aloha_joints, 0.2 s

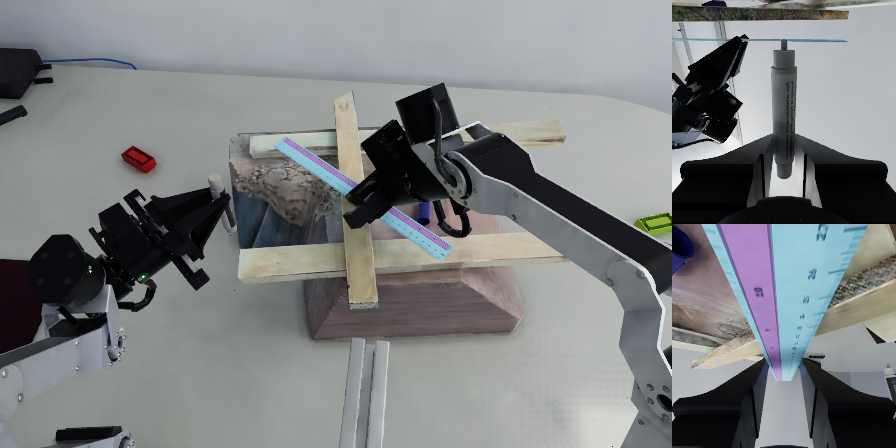R joints 36 102 88 -31 -13 -13, 379 24 224, 42 57 -71, -80 59 0, 29. L joints 9 69 16 71 51 -14, 301 196 281, 70 -68 19, 70 72 1, 16. Camera -113 4 777, 61 6 -79, 10 -99 0
[0.157, 1.209, 0.274, 1.246, 0.889, -0.243, 0.18, 0.628, 1.787, 1.530, -0.549, -0.219, -0.230, 0.33]

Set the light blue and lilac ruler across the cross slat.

[0.157, 1.209, 0.274, 1.246, 0.889, -0.243, 0.00, 0.629, 1.787, 1.502, -0.522, -0.218, -0.229, 0.25]
